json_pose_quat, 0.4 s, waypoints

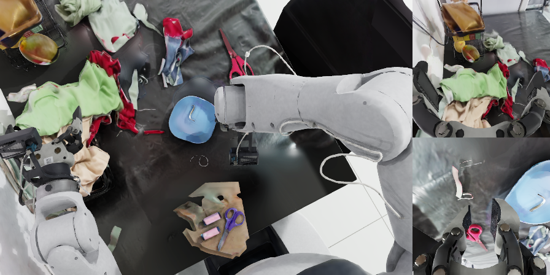R 407 -122 67, 0 0 -100, 40 92 0, 27. L 557 238 320, 95 -16 -26, -16 -99 1, 121. Camera 302 11 1107, 9 -5 -99, -45 -89 0
{"right": {"position": [0.407, -0.122, 0.067], "rotation": [0.002, 0.204, 0.979, -0.001], "gripper": 0.027}, "left": {"position": [0.557, 0.238, 0.320], "rotation": [0.052, 0.790, -0.063, 0.607], "gripper": 0.121}}

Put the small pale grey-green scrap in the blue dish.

{"right": {"position": [0.384, -0.146, 0.065], "rotation": [0.002, 0.187, 0.982, -0.002]}}
